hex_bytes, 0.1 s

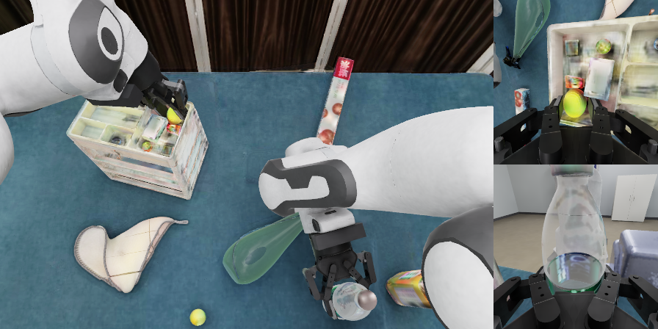R 197 755 5, 26 26 -93, -96 0 -27, 59. L -148 618 359, 31 95 -8, -92 32 24, 35. Camera 860, 0 93 37, 100 0 0

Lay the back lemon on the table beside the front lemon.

800800800800800800C668017FD7FB800800800961
